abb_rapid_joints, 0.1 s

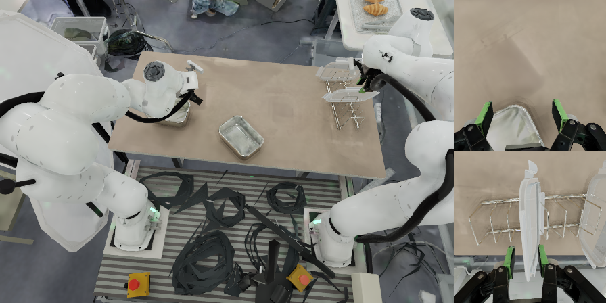R joints 25 -9 -31 -124 -4 121 -99, 524 -480 176, 6 3 -100, 99 10 7, 32. L joints -19 -16 -2 -156 0 170 13, 475 230 99, 46 -17 -87, -53 -84 -11, 81. Camera -230 25 991, 45 3 -89, 8 -100 1
T_ROB_R: MoveAbsJ [24.9,-9.0,-30.9,-124.2,-4.3,120.6,-99.0], vmax, fine, tool0;
T_ROB_R: g_MoveTo 32.1;
T_ROB_L: MoveAbsJ [-18.8,-16.0,-1.6,-156.0,0.0,170.4,13.4], vmax, fine, tool0;
T_ROB_L: g_MoveTo 80.8;

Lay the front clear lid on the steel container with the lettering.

T_ROB_R: MoveAbsJ [24.9,-8.8,-31.0,-125.3,-4.1,122.4,-98.7], vmax, fine, tool0;
T_ROB_R: g_MoveTo 25.0;
